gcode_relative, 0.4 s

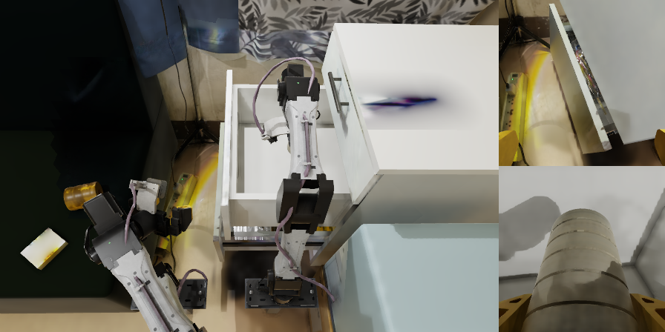R 386 -218 506, 23 -28 -93, 97 10 21, 62. L 179 140 472, 72 -41 -56, -33 -91 23, 94. Camera -149 -45 1164, 55 -3 -84, -1 -100 2

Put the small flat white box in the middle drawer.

T1 G91 G1 X21.2 Y-25.7 Z-67.1 A3.0 B7.4 C6.3 S57.6
T2 G91 G1 X2.7 Y62.9 Z2.3 A-3.6 B14.7 C23.9 S94.0
